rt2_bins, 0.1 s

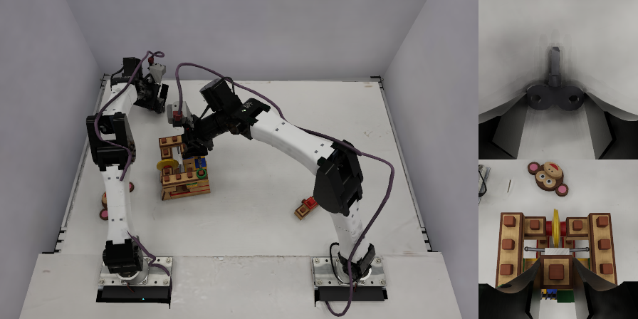R 288 162 211, -15 84 -51, 98 19 1, 31. L 601 334 17, 54 -18 -82, -33 -94 -1, 66. Camera -167 21 965, 49 -1 -87, 0 -100 1

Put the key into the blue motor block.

0 128 128 128 128 128 128 255 128 128 128 128 128 128 184
